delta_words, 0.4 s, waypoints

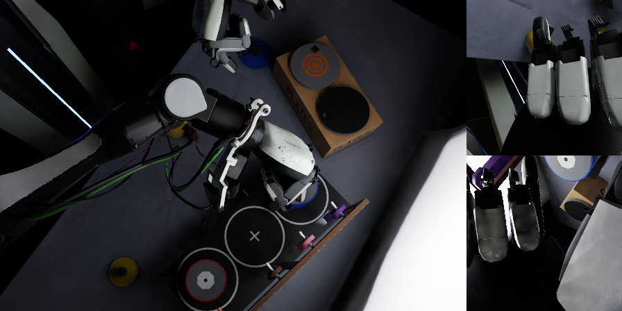R 54 638 117, -4 100 1, -100 -5 7, 90, tips 39 129 71, 43 9 79, 22 74 7, 36 73 -8, 46 74 -26. L 33 631 409, 21 94 27, -56 34 -75, 90, tips 43 -126 68, 42 -8 73, 24 -71 8, 36 -69 -6, 50 -67 -21. Camera 833, 0 96 28, 100 0 0

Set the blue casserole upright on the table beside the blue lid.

R right 65 down 51 away 32 tipnear 1 ccw 4 tipright 3 open 4t500499500i500500500 L right 0 tipaway 0 open 5t500500500i500500500
